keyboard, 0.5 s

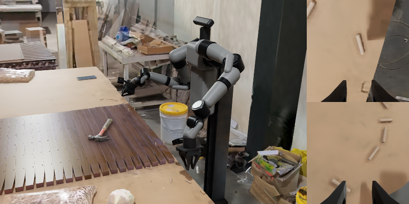R -210 752 2225, -65 68 33, 0 -44 90, 24. L 155 749 1250, 3 99 -16, 87 5 49, 23. Camera 826, 0 34 94, 100 0 0

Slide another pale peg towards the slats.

R> a9 f11 w28 k10 e14 j10 L> d1 f9 s4 i5 q7 j2
